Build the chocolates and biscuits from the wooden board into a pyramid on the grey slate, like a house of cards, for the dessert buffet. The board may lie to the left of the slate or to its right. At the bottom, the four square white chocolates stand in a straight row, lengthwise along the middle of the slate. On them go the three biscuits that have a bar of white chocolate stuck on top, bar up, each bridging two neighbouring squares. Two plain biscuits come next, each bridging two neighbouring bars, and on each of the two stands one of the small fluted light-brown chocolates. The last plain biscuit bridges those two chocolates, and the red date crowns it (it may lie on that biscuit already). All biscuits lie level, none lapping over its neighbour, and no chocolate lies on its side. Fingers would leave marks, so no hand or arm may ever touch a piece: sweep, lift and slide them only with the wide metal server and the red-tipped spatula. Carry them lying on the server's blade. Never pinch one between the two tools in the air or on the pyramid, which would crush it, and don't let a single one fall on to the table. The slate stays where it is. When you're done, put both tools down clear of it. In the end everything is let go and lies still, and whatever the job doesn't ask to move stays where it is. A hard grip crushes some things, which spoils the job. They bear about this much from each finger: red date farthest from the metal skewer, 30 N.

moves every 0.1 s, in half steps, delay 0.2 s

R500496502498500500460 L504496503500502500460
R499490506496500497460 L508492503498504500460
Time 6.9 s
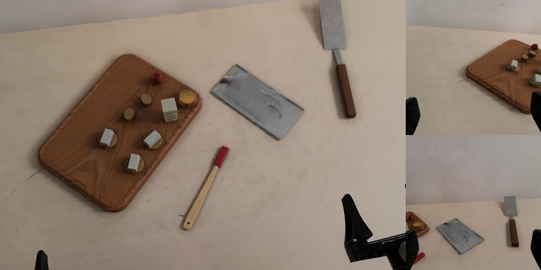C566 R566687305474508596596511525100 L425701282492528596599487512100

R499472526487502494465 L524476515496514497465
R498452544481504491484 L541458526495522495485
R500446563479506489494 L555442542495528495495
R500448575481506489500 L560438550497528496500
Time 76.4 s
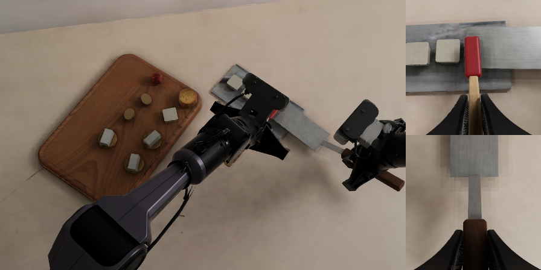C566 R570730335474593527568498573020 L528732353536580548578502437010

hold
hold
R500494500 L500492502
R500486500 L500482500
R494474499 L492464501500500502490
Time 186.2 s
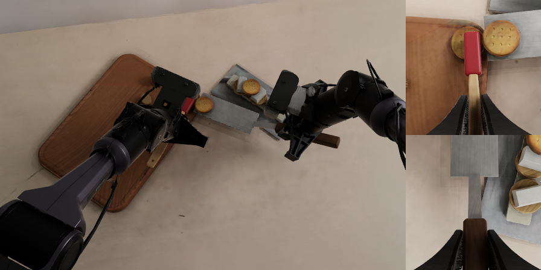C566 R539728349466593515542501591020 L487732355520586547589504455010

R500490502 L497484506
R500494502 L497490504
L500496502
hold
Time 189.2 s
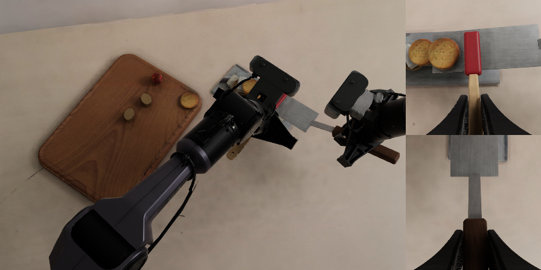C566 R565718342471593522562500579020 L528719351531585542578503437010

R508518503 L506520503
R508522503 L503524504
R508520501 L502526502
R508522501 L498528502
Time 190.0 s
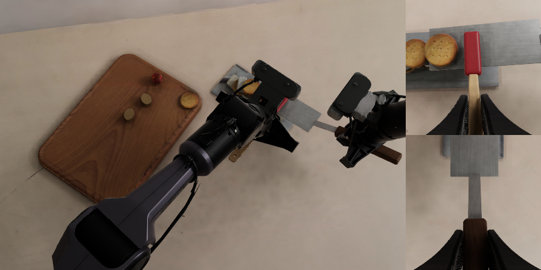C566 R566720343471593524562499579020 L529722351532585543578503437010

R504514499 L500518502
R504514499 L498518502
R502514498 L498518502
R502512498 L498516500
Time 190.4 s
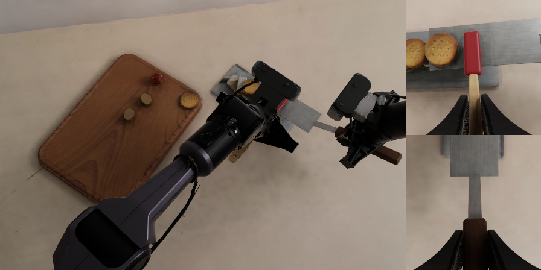C566 R566721343471593524562499579020 L529723351532585543578503437010

R502506500 L500510500
L500504500
hold
hold
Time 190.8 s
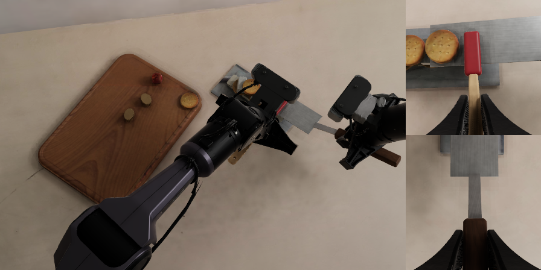C566 R567722343471593523563500578020 L529725351531585542577503437010

hold
R500502500 L500502502
R502502502500502500490 L500506502
R502504502 L500510502
R504506503 L500516502
R502506500 L498518502
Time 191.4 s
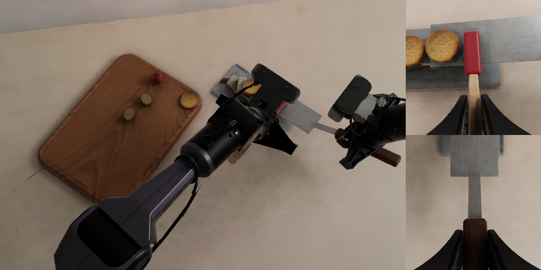C566 R567723343471593523563500578020 L529725351531585543577503437010

R502506500 L498518500
L498512500
L498508500
L498504500
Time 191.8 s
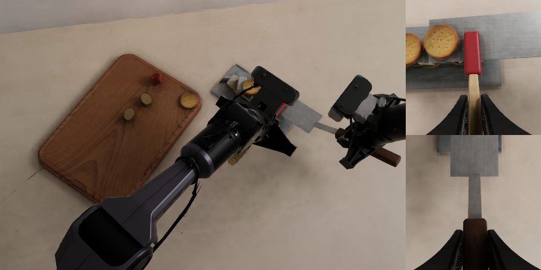C566 R567724343471593524563500577020 L529727351531585543577503437010

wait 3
L498502502
L496500503
R500494500 L493500505
R500486500502500500490 L493500507
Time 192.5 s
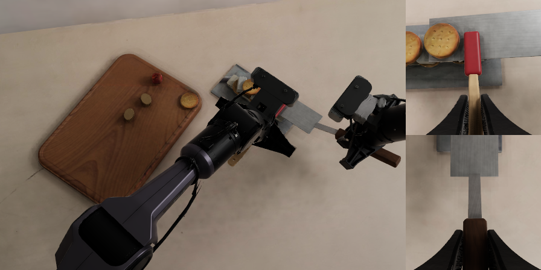C566 R567724343471593524563500577020 L529728351531585543577503437010

R503488496 L496500503
R505492493502502500490
R508492487
R508494485502504500490
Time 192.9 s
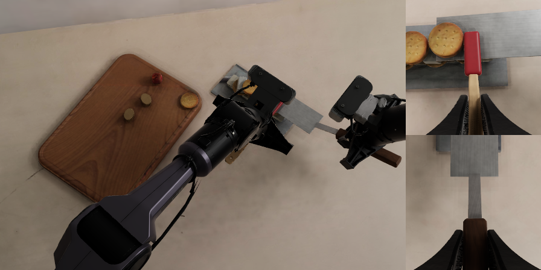C566 R567724343471593524564500577020 L528728352531585543578504437010

R508492487
R508492487502504500490
R510492487
R510492487504504499490
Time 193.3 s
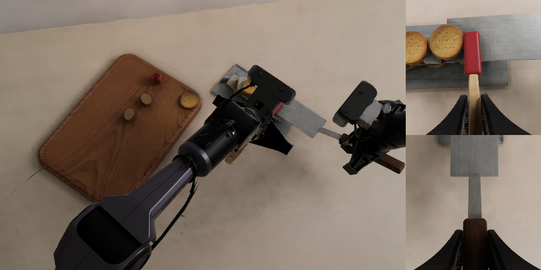C566 R569724340472593524565500576020 L528728352531585543577504437010

R508494487
R508494489502504500490
R508494489502504500490
R510492487
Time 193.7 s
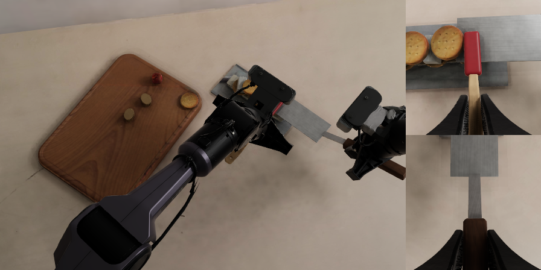C566 R570724337472593525567500574020 L528728352531585543577504437010

R508492489502504500490 L502500498
R505492493 L502500498
R501492494 L507492495
R501490496 L509484493
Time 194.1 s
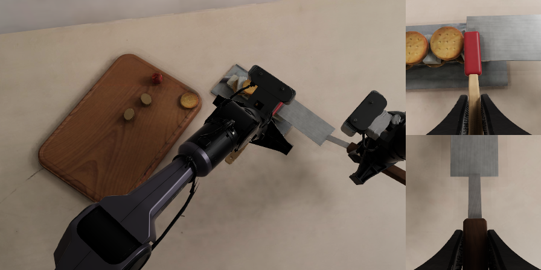C566 R572724335473593525568500573020 L528728352531585543577504437010

R500490498 L509480493
R500490498 L509476495
R500490498 L509474495
R500490498 L511472495
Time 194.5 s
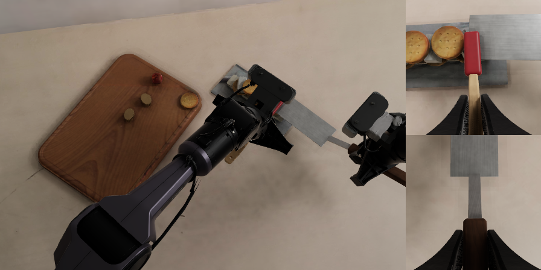C566 R572723335473593526569500573020 L528727352530585542578504437010

R501488496 L511470495
R501488496 L511470495
R501490496 L509478495
R498492498 L509480495
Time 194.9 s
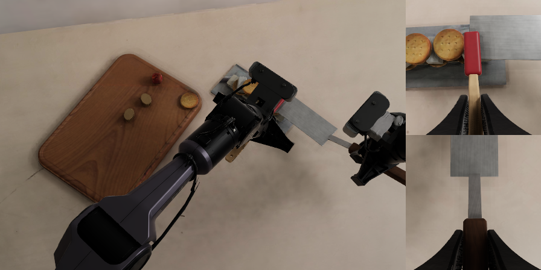C566 R572722335473592527569499572020 L528725352530586542578504437010

R499494496 L509482495
R499494496 L509482495
R498494498 L509482495
L509482495
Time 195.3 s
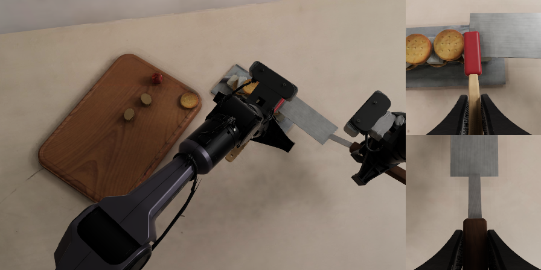C566 R572722335473592527569499572020 L528725352530586542578504437010

L508486497
L504490499
L502494500
hold
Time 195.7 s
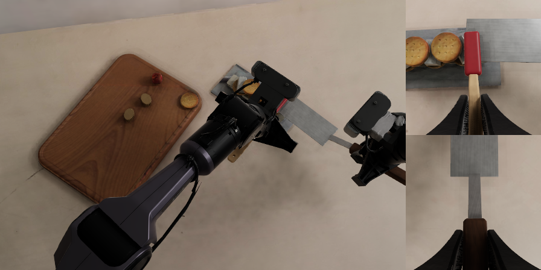C566 R572722335473593527569499572020 L529723351531585542577503437010

hold
hold
R500496502502502498490 L500494502
R498492500504502499490 L498486500
R490484497 L488476500502504500490
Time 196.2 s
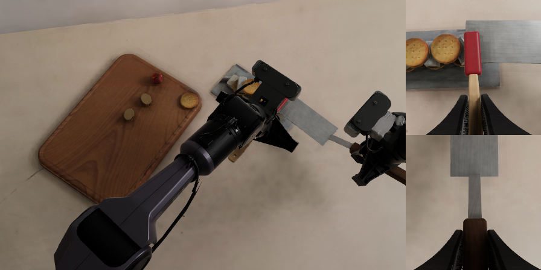C566 R572721335473592527569499572020 L529722351531585543578503437010

R479480493504502499490 L477466503502506500490
R455476488500504500490 L453462506501512504490
R440474484496506499490 L430466507499514510490
R454486484494504501490 L438484508497510510490
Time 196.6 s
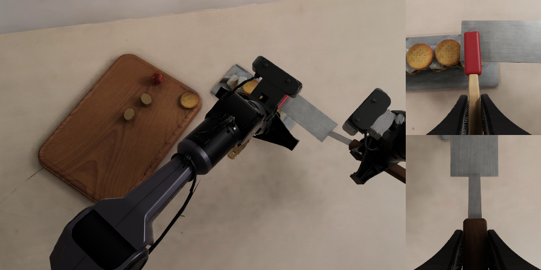C566 R569717335474592530570496571020 L528716351533584543575504434010

R447488487492506501490 L432496509497512510490
R435486487492506499490 L424502510494514511490
R441486492494508499490 L435506505495514509490
R439488490494508499490 L428504509495514509490
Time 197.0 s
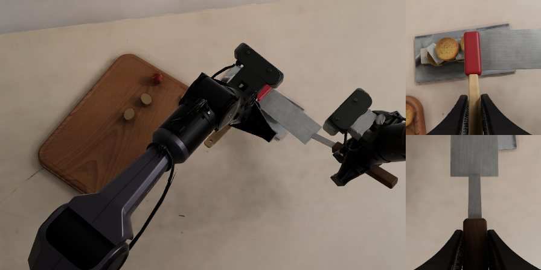C566 R559715332475593526571500570020 L517712352531586541570508429010

R433490489492508499490 L420506510493516509490
R439490492494508499490 L431508505493516509490
R435492489494510499490 L427508506493516507490
R431496487494510497490 L423508506493516507490
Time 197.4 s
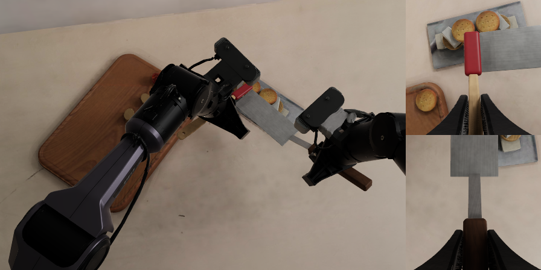C566 R548712330476594524574502567020 L506711355530588536564510424010

R439500488494510497490 L435508503495514505490
R435500487494510497490 L431508505495514505490
R427502486496512497490 L425508506496514503490
R433502489496510497490 L433508505494514503490
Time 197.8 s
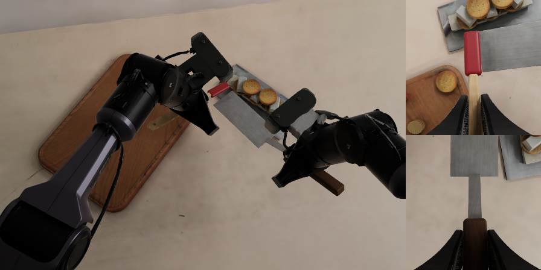C566 R537710328478595523577503563020 L495710356530590533557510419010

R431504487498512498490 L429508505496514501490
R427504486498512498490 L427510504496516501490
R431504487500512498490 L435508503496514501490
R429506485500514498490 L431510505496514499490
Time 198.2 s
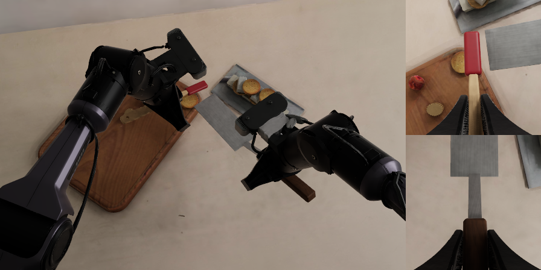C566 R525710325481595523581502559020 L484710358531590529551510414010

R423508484502516498490 L429510503496514499490
R427508484502516498490 L433510503496514497490
R425510484504516501490 L433510501498514498490
R423512484504516501490 L433510501498514498490
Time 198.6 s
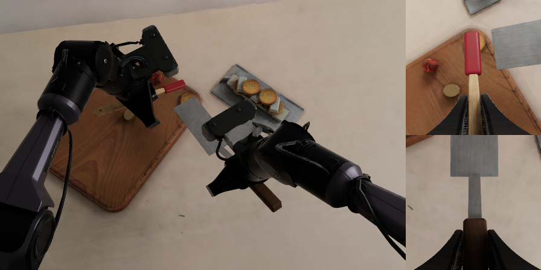C566 R514710322483595525585502553020 L474710359533591527545510411010

R423514484504516503490 L433512501499514496490
R421516483506518503490 L433514501499514496490
R420520481505518505490 L433516501499514496490
R418520481507520505490 L435520501499514496490
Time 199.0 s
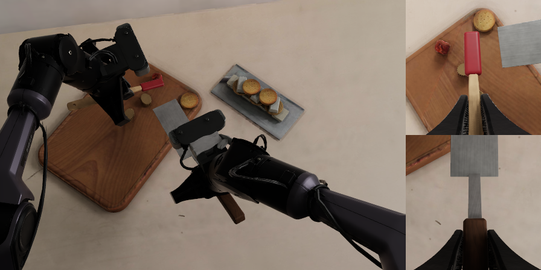C566 R499711319484594529590502544020 L462710361536590526538511408010

R445516489506514503490 L456522498497510496490
R449526491504512501490 L460538501495510495490
R443536492504514501490 L457552502493510493490
R437542492504516501490 L455558502493510493490
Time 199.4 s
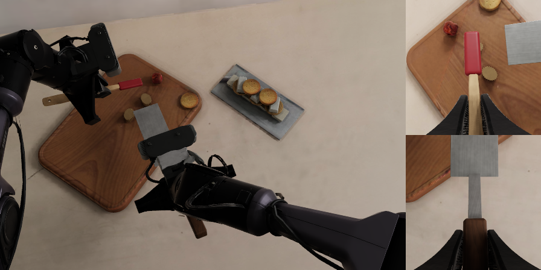C566 R488714315484593533593503536020 L453711362538589525533512406010

R449536489504512501490 L459550503493508493490
R467534494504508499490 L472550500493506495490
R478534497503504496490 L484550500491504495490
R486534502 L490550499491502495490
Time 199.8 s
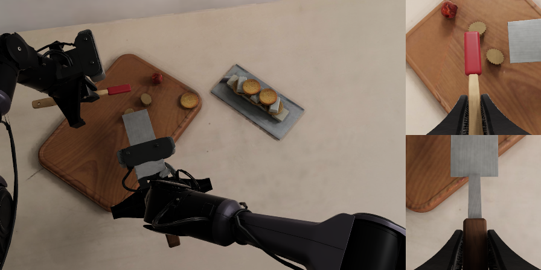C566 R479720313486592536596504528020 L447718363541589521528510405010

R488530500501502496490 L490548499491502495490
R490526501 L490542499492502497490
R492516501 L492530499494500497490
R496516501 L499526496494500497490
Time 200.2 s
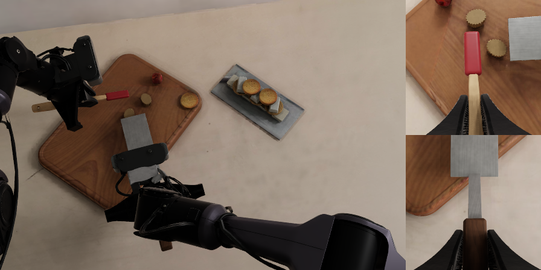C566 R477724314488593536597502526020 L446724364542589518527506404010

R496518501 L501526496
R496522501 L503530494
R496518501 L503528494
R496518499 L503530492
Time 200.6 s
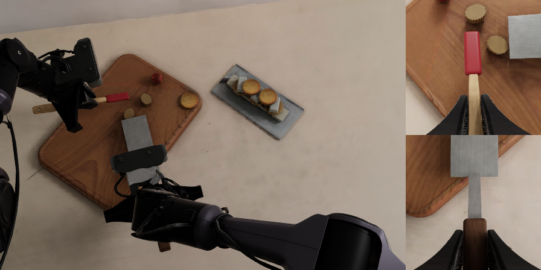C566 R477726314489593536597501526020 L446725363542589517527506404010

R498520500 L505530495
R498520498 L503528494
R500518498 L503524494
R500516498 L503522494
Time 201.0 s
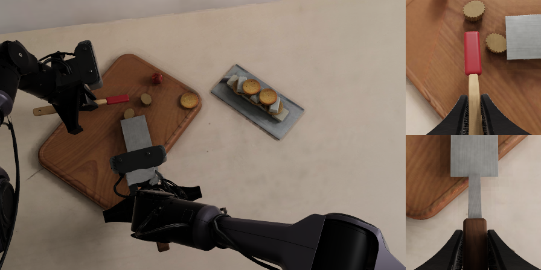C566 R476726314488592536597502525020 L445727363542589517527505404010

R502516498 L503522494
R502516498 L503520494
R502516498 L503518496
R502512498 L500510498
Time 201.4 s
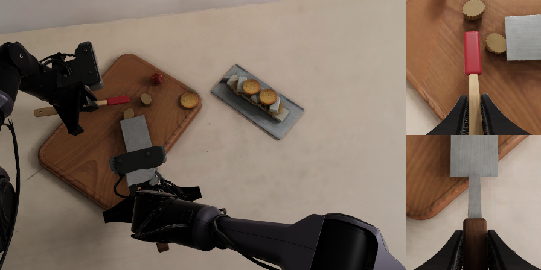C566 R476727314488592537597502526020 L446728363543589516527504404010

R502510498 L500504500
R503510496
R502506498
hold
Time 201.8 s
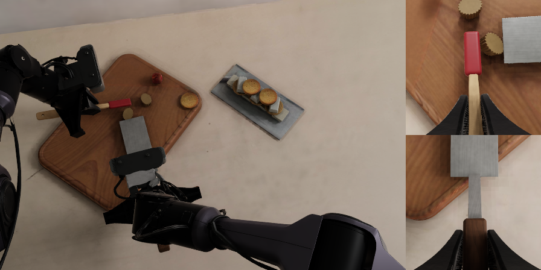C566 R477729314489593536596501527020 L446730362543589515527503404010

R496492501
R496492501
R496494501
R496494501
R496494499
R496494501
R498494500
R498494500
R498496500
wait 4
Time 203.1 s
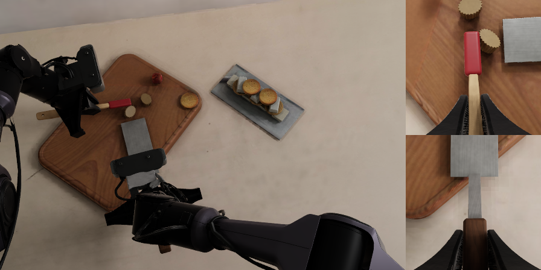C566 R476729314489592536596501527020 L446730362543589515527503404010

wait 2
R500498500 L500496500
R500494500 L500492500
R500488500 L500486500
R502482500 L500480500
R504482499 L498476502
R506484499 L498474500
R508492499 L498476500
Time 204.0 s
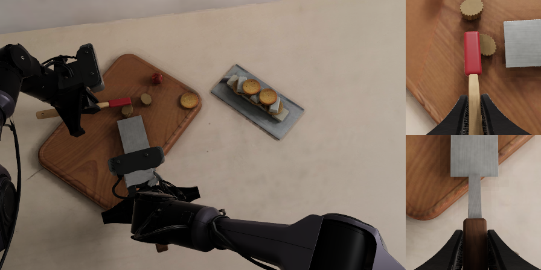C566 R475726314487592537596503527020 L446729363543589516527504404010

R508498499 L498480498
R508500499 L498484498
R506502499 L498484498
R506502499 L498484498
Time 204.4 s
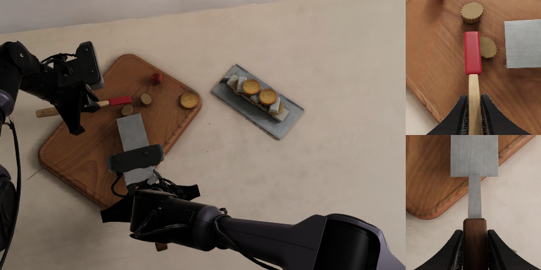C566 R475725314487592537596503527020 L446728363544589515527503404010

R506502501 L498484498
R504502501 L498488500
L498494500
hold
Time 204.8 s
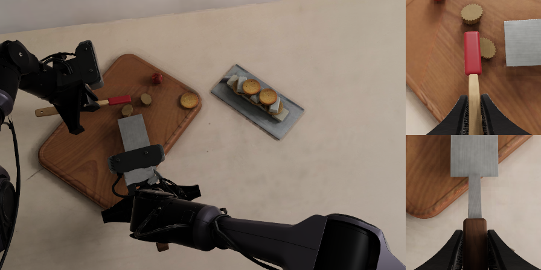C566 R476725314488592537596502527020 L446726363544589516527503404010

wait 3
L500498500
L502496500
R501502496 L503494494500494498490
R501502494 L505490491500488498490
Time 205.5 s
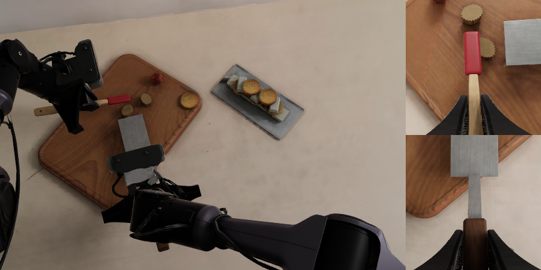C566 R476725314488592536596501527020 L446726363543589516527504404010

R504504488 L511494481501474496490
R506504483 L517500476503464496490
R511506479 L524504473503458494490
R511506479 L530506474505458495490
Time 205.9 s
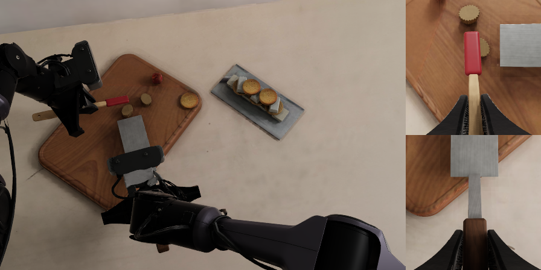C566 R476725313488592536596501527020 L446724360542589518535503406010

R511504481 L532506474505456495490
R508504483 L531506476505454495490
R508502483 L531506476505454495490
R506502483 L531506476505454495490
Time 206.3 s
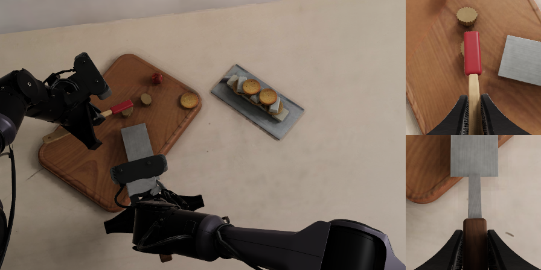C566 R478725308489593535596501527020 L451724353537588530558503419010

R504502482 L529506478505456495490
R504504484 L527506481504460497490
R504504488 L518506488504470499490
R503504494 L513508494504478501490
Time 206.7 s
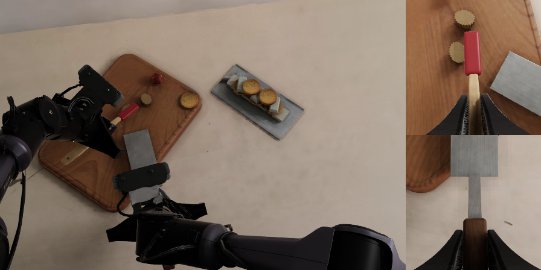C566 R479725305490593535596501526020 L456725348531587539576502435010

R501504496 L509508495504484501490
R500508498 L504512499502490500490
R500514500 L498516502
R500516502 L494520503
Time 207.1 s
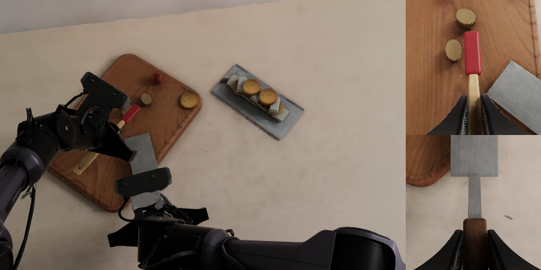C566 R479726304490593536596501526020 L457726347527586543583503444010

R500514502 L496518501
R500516502 L494522501
R500520502 L494526501
R500518502 L494524501
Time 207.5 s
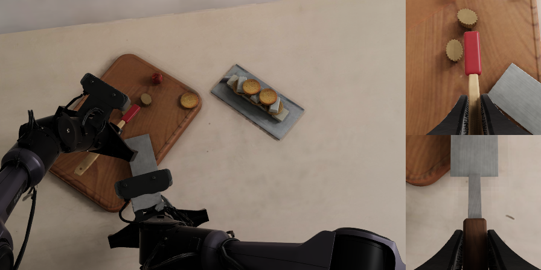C566 R479727304489593536596502526020 L457726347527586544583503444010

R502516502 L496520501
R502514502 L494518501
R502514502 L494516501
R502514502 L494516501
